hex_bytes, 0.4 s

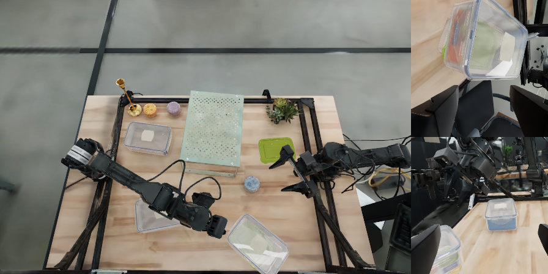R 240 823 228, -94 -3 -35, -35 16 92, 81. L 33 857 64, 68 68 -28, 62 -74 -26, 46. Camera 1037, -1 91 42, 100 1 0

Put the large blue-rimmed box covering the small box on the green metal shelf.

8008008008008008000007FA80983F80882A7D970F
